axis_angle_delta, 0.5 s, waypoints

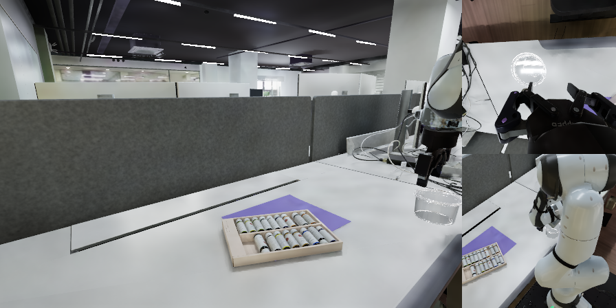R 336 -329 138, 7 -14 -99, 7 99 -14, 88. Camera 146 504 383, 80 -55 -23, -57 -82 -3

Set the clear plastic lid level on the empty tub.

position: 3.2 1.4 2.5; rotation: 0.73 -0.24 -0.64 23.2; gripper: 8.8
